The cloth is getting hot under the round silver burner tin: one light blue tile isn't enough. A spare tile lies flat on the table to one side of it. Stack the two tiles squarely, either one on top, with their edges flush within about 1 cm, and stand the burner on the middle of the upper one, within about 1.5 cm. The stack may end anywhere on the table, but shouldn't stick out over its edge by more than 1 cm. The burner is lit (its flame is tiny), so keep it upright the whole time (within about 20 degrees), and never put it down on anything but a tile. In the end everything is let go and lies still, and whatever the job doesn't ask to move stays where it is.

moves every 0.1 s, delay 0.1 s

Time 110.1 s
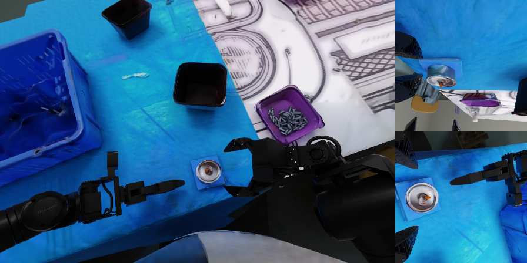C570 R506633270429571503505500600092e594589195 L478650260585547522546412511024e380553214

hold
hold
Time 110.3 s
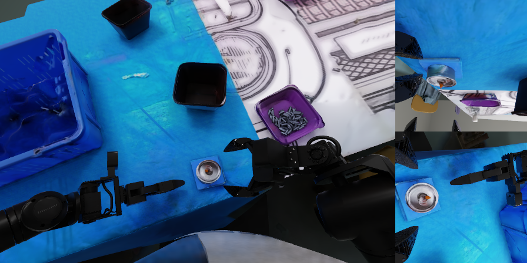C570 R506633270429571503505500600092e594589195 L478650260585547522546412511024e380553214

hold
hold
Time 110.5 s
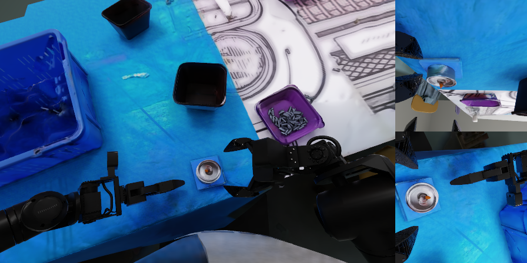C570 R506633270429571503505500600092e594589195 L478650260585547522546412511024e380553214

hold
hold
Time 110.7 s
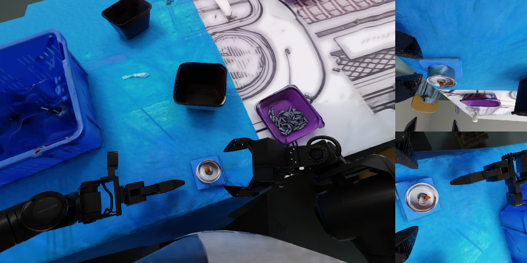C570 R506633270429571503505500600092e594589195 L478650260585547522546412511024e380553214

done
